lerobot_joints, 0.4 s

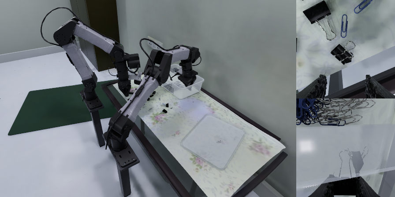R joints 19 150 140 -65 5 -74, 539 -26 48, 28 1 -96, 96 4 28, 23. L joints -24 74 40 -50 5 0, 181 99 51, 5 -13 -99, -43 -90 10, 42. Camera -153 -679 631, 42 69 -59, 85 -52 0
{"right_j1.pos": 19.2, "right_j2.pos": 149.7, "right_j3.pos": 140.2, "right_j4.pos": -64.7, "right_j5.pos": 4.9, "right_j6.pos": -74.2, "right_grip.pos": 25, "left_j1.pos": -24.3, "left_j2.pos": 73.8, "left_j3.pos": 39.6, "left_j4.pos": -49.8, "left_j5.pos": 5.4, "left_j6.pos": 0.3, "left_grip.pos": 45}

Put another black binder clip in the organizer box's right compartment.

{"right_j1.pos": 19.2, "right_j2.pos": 149.7, "right_j3.pos": 140.2, "right_j4.pos": -64.7, "right_j5.pos": 4.9, "right_j6.pos": -74.2, "right_grip.pos": 0, "left_j1.pos": -29.2, "left_j2.pos": 82.3, "left_j3.pos": 47.1, "left_j4.pos": -53.4, "left_j5.pos": 0.1, "left_j6.pos": -46.0, "left_grip.pos": 45}
